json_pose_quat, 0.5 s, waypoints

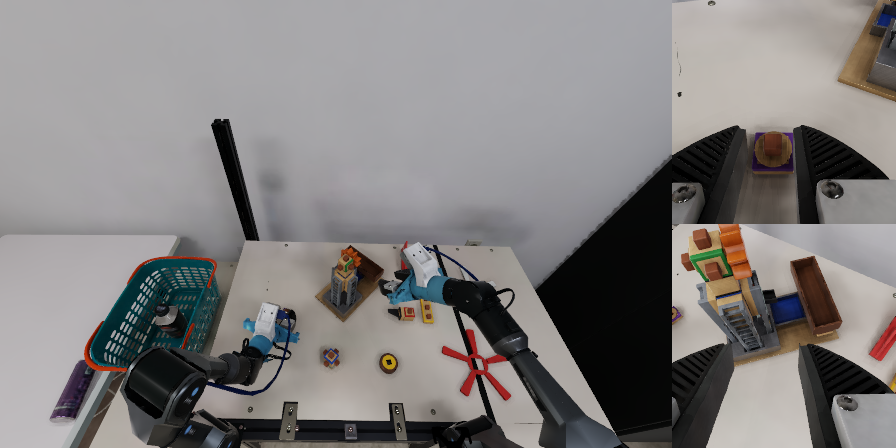R 318 -126 236, 59 45 -67, 54 -84 -8, 47. L 318 177 38, 84 -22 -49, -26 -97 0, 30. Camera -87 36 853, 70 -2 -71, 1 -100 3
{"right": {"position": [0.318, -0.126, 0.236], "rotation": [0.151, -0.882, -0.244, -0.375], "gripper": 0.047}, "left": {"position": [0.318, 0.177, 0.038], "rotation": [0.064, 0.857, -0.112, 0.499], "gripper": 0.030}}

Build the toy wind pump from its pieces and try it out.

{"right": {"position": [0.318, -0.127, 0.236], "gripper": 0.048}, "left": {"position": [0.326, 0.173, 0.031], "rotation": [0.067, 0.858, -0.113, 0.497], "gripper": 0.029}}
